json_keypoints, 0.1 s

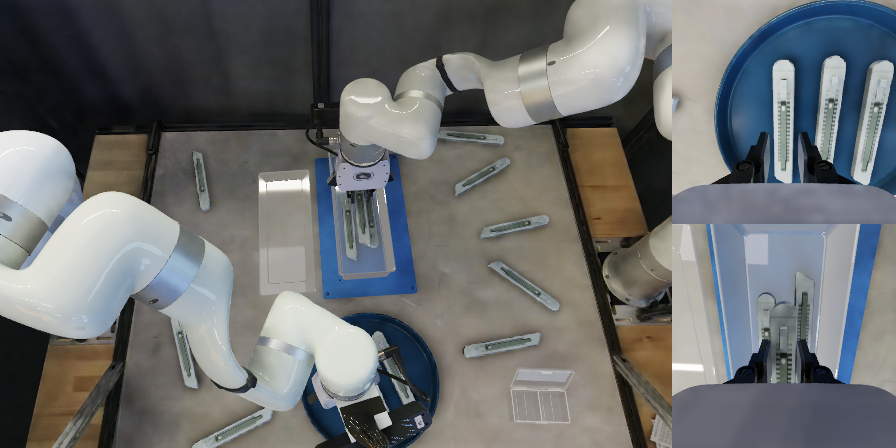R 165 4 90, 0 1 -100, 5 -100 -1, 22. L -204 48 67, 0 0 -100, 38 -93 0, 26. Camera -323 60 978, 43 -1 -90, -3 -100 -1
{"right": {"points": [165.2, 3.1, 210.4, 164.2, 25.0, 90.5, 166.3, -17.2, 90.3]}, "left": {"points": [-203.4, 47.6, 186.8, -194.8, 26.7, 66.7, -212.4, 69.5, 66.9]}}

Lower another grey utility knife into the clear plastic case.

{"right": {"points": [165.3, 2.8, 196.5, 164.7, 13.0, 76.5, 165.7, -7.0, 76.4]}, "left": {"points": [-203.1, 47.5, 186.8, -194.8, 27.1, 66.7, -212.0, 68.9, 66.9]}}
